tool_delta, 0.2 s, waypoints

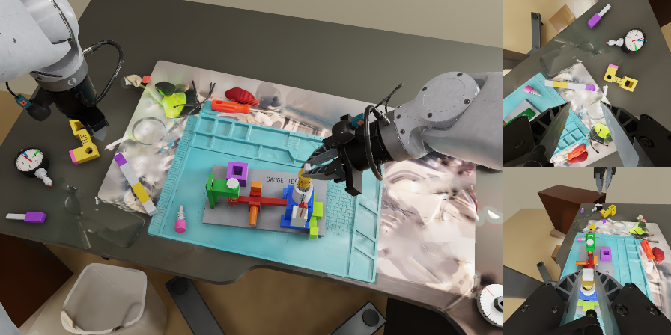R 97 606 325, -74 68 3, 7 4 100, 15. L -291 621 423, 0 100 -1, -68 1 74, 46. Camera 790, 0 88 48, 100 0 0

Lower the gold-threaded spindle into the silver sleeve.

R501499499499501501485 L500500500500500500501
